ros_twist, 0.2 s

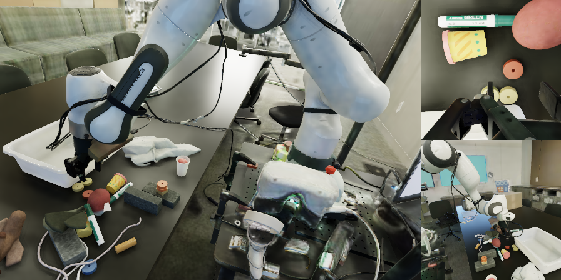R 637 194 102, 12 -2 -99, 18 98 0, 54. Camera 181 675 644, 16 -84 -52, -95 -28 16

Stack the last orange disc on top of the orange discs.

twist: {linear: {x: 0.007, y: 0.001, z: -0.068}, angular: {x: 0.02, y: -0.01, z: 0.03}}
gripper: {position: 0.054}
